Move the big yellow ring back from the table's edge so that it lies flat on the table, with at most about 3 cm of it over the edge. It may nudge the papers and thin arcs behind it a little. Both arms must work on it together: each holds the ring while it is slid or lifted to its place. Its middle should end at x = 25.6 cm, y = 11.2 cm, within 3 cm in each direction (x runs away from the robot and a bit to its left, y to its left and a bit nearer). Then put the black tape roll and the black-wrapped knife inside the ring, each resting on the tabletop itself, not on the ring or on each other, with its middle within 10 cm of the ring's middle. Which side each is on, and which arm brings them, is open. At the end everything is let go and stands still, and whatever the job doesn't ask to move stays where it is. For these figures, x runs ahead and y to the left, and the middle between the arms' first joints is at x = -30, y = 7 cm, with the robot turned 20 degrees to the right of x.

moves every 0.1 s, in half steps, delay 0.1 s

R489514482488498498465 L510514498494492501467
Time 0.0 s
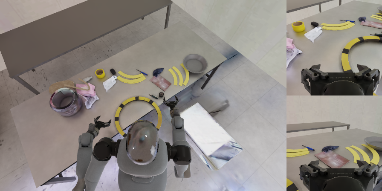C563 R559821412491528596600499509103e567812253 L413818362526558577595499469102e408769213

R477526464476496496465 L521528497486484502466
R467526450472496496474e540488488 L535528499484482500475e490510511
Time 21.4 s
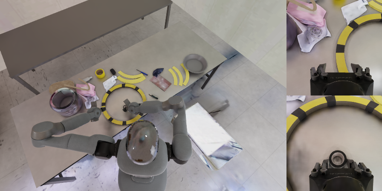C563 R454853394468587538574499567048e561753358 L394830385490587549598501519071e358708295

R500500502500500500516
R500496500500500500515
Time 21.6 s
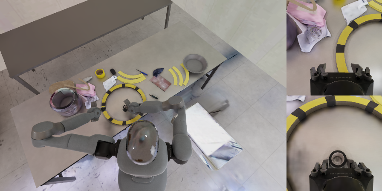C563 R454853394468587538575499567053e562753358 L394830385490587549598501519071e358708295

R500494498500498500506
R500476498
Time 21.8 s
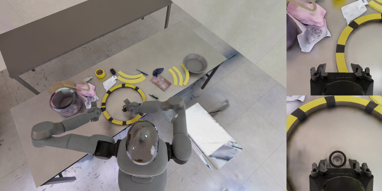C563 R455852394468587538575499567063e562753359 L394830385490587549598501519071e358708295

R498458500
R521440511500498502500
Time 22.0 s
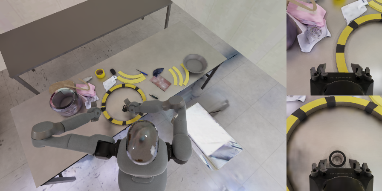C563 R455850394468587537574499567063e563751359 L394830385490587549598501519071e358708295

R546432519500494502500e557454501
R566458530500494500500
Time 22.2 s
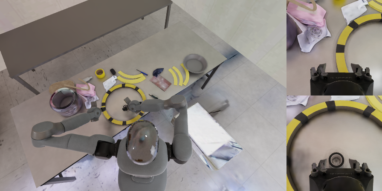C563 R458844395467587537573499568063e566748359 L394830385490587549598501519071e358708295

R564486528500492500500
R569504525500492498500
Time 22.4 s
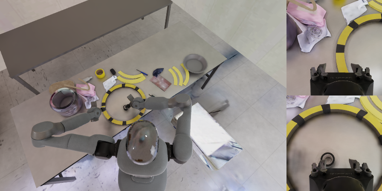C563 R464840398465587536572500570063e573744359 L394830385490587549598501519071e358708295

R546504515
R544504515500496500500e525462498
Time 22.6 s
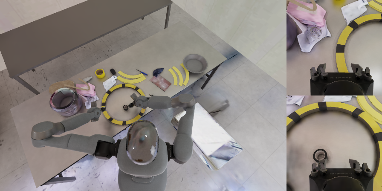C563 R470841401465587535570499571063e577742358 L394830385490587549598501519071e358708295

R552506516500490500500e531454497
R580506535503492496500
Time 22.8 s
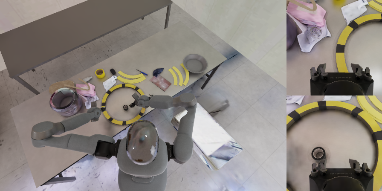C563 R473841401463587534568500573063e580739357 L394830385490587549598501519071e358708295

R550504520
R548504520500496500500
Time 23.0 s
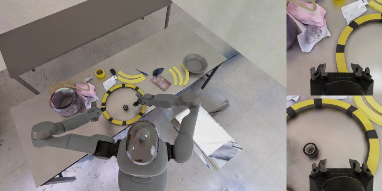C563 R480842405463587534566499575063e584736356 L394830385490587549598501519071e358708295

R555504521500492500500e523460493
R580508535500494498500e526454490
